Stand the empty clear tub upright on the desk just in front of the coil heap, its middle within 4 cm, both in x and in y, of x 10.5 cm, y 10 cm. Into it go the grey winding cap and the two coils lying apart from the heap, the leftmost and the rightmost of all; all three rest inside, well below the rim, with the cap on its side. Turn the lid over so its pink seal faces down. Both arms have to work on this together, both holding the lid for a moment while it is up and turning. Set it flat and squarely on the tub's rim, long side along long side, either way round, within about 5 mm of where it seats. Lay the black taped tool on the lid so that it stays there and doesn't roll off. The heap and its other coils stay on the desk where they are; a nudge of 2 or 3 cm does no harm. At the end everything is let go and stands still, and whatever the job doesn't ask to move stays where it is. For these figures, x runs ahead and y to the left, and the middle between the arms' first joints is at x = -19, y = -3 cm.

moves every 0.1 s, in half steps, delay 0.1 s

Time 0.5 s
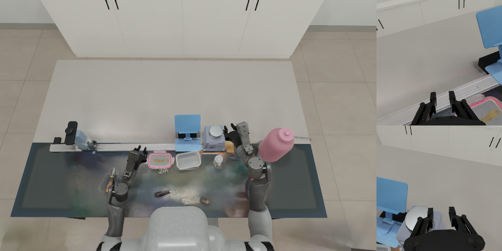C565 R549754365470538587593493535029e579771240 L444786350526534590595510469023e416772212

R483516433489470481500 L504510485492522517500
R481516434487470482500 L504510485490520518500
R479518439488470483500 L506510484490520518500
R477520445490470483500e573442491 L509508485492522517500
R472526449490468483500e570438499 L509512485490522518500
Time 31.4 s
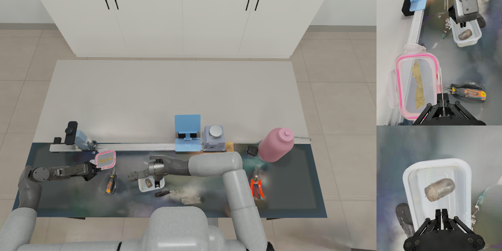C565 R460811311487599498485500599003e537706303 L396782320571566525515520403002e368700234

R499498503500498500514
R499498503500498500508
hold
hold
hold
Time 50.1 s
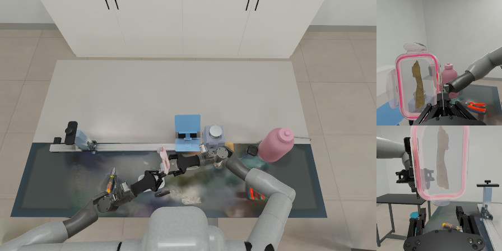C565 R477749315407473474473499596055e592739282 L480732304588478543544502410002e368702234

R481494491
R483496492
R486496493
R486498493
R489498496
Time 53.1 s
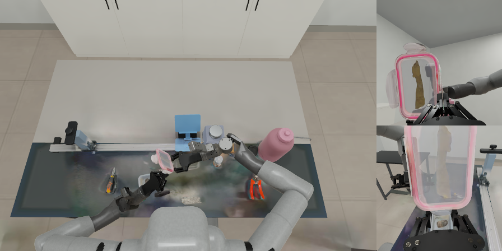C565 R479750316406521473472500596035e602721283 L481733305567436537543493410002e376739241

R506496504503500492490 L500500500503500492525
L500500500502500499525e507512490
L500500500500500500518e504508489
L499500503
hold
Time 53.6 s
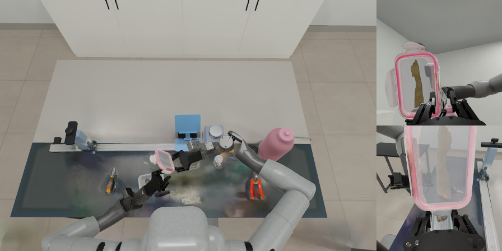C565 R480749316408527473472500596035e602718283 L481733305563431536542492410025e379745240

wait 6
R502516499504500489490 L483516492
R501532497506502480490 L468532484
R499534494507502477490 L454546486498500510500
R499532494505500478490 L446548492496500515500
R499526494504500480490 L449542495499500516500e480466472
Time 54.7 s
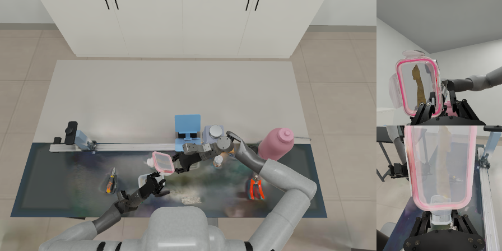C565 R481756316412541475473500596035e602716284 L474739302566434536542493410026e377742235

R497530493505500478490 L447534504498500525500
R497536493508500474490 L441532516494502536500
R495522494506500484490 L463520510496502524500
R492522493505500482490 L463520510497502523500e485448496
R493536494506500475490 L448526515495504533500e483426501
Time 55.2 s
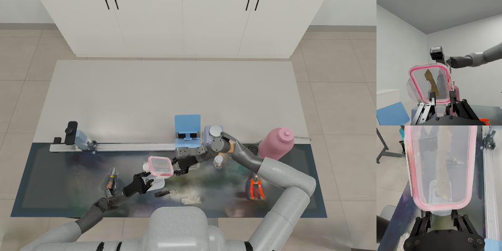C565 R481763316421558479475500597035e600712287 L462747304579450537542499409026e371727233

R492520493504498485490 L461518511497502523500
R492522493505500482490 L463518510497502523500
R491536495508502474490 L448526515493504534500
R491522491504498485490e480504514 L461518511496502526500
R492522493503498483490e476504515 L465518510497502523500
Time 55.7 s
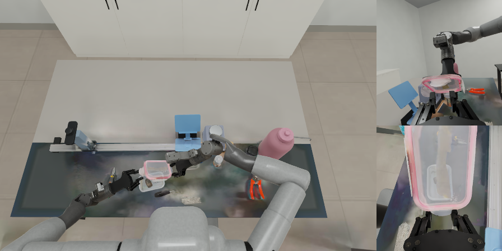C565 R480771315433573483476500597035e595709291 L450752308589473536539506408026e368710236

R489534494506502475490 L449528514494504531500
R481538493509500472490 L437530520495504537500
R485538491507500473490 L440526518497502537500
R485536496507500473490 L445524519496502535500
R486536498507500473490 L446524516494504531500
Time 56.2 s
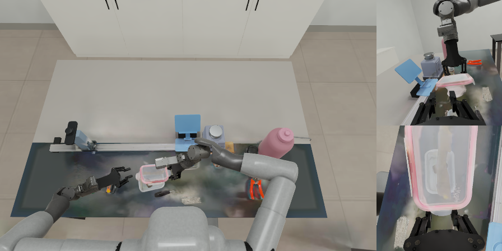C565 R478780314451587488477501597035e585708297 L437759312594500534534512407026e369696239

R486532498507500477490 L450520516495504528500
R488532497507500477490 L455518516497502528500
R490530498506500480490 L460514514498502525500e501488488
R489524496505500482490 L464514512498502521500e500496485
R493514499503500488490 L478504510501500511500
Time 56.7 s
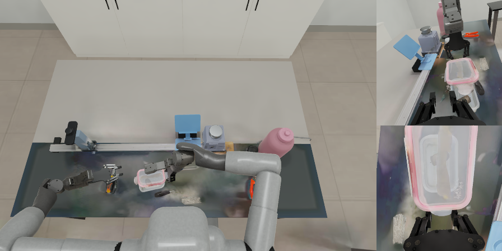C565 R475788314471595494478500598035e571707302 L425765315592525531528516405026e370689240

R493512499504500489490e466480507 L481506506499500512500
R496516500504500489490e466478507 L478508506500502513500
R496514500504498489490 L481506506501502511500e498502492
R498510501503500492490 L486506504499500507500e498504490
R497510499503500492490 L487504506499500507500
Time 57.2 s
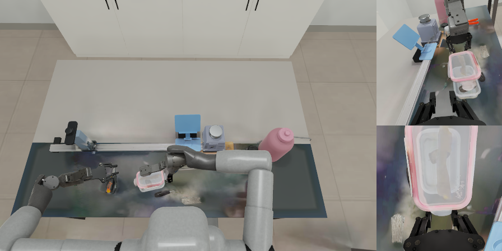C565 R474791313479598496478499598035e563703304 L420767317589534530525518405026e371688239

R496510500503500492490e470482503 L486506502497500508500
R495508498e477476502 L490502502
R499506503502500495490 L490502502501502506500
R498508501503500492490 L488506503499502507500
R497506499 L493504503
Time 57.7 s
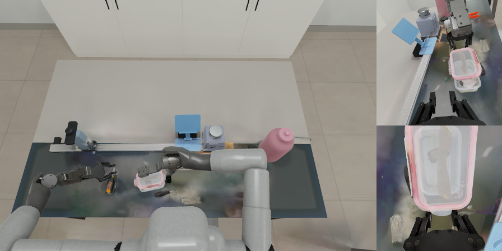C565 R473794313485599498479499598035e558701304 L417768318587540529524518405026e371688238

R497504499
Re493488499
Re493488499
hold
hold
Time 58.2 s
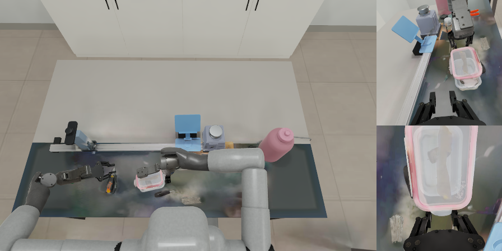C565 R473794313486599498479499598035e556699304 L417768318587541529523518405026e371688239

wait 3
R499514498
R501528497
R502534495
R501532497
R499520498
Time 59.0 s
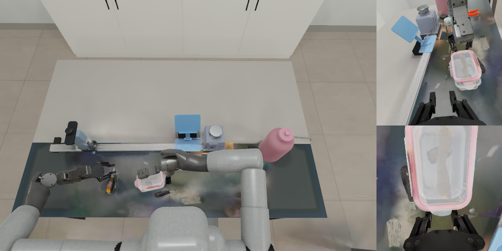C565 R473799313486599499479498598035e555702305 L417768318587541529523518404026e371688239

R501518497e491494500
R499518498e489494501
R503516503
R501514502
R501516497
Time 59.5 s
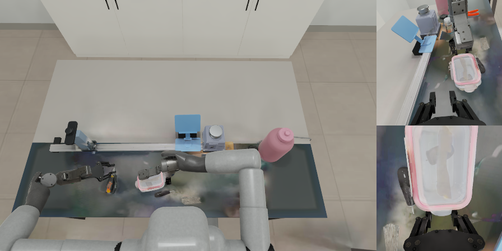C565 R473803313486599499479498598035e553703305 L417768318587541529523518404026e371688239

R501514497
R501512497
R499514498
R499510498500500500514e493496499
R499504498500500500513e494492501
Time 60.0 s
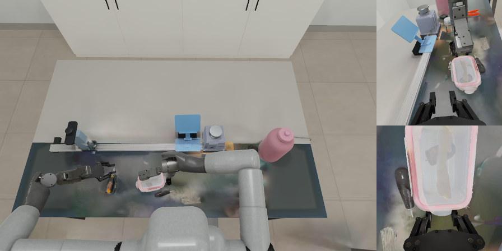C565 R473806313486599498479499598035e553704305 L417768318587541529523518404026e371688239

R501500502502500499511
hold
hold
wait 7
R520492504
R540486506
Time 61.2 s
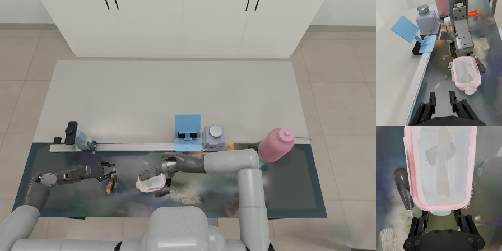C565 R474806313486599499479498598047e554703304 L417768318587541529523518404026e371688239

R542482496502500514500
R531484477503498530500
R519488460503498536500
R511490453501498537500
R506492451501498535483
